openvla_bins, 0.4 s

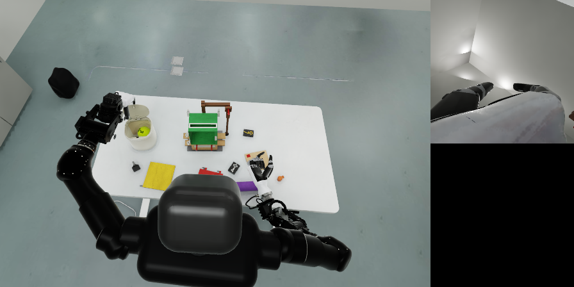R 228 49 1084, 51 -84 17, -75 -33 57, 28, tips -25 135 201, -32 179 214, -39 127 163, -60 130 156, -82 134 150. L -383 -145 1135, 12 50 86, 4 -87 50, 76, tips 27 99 189, 26 205 194, 37 127 148, 58 132 141, 79 136 135. Camera 1099, -1 -47 -88

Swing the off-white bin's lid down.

128 128 128 128 128 128 84 128 128 128 128 128 128 128 128 128 128 128 128 128 128 128 131 139 118 128 128 128 225 128 128 128 128 128 128 128 128 128 128 128 128 128 128 128
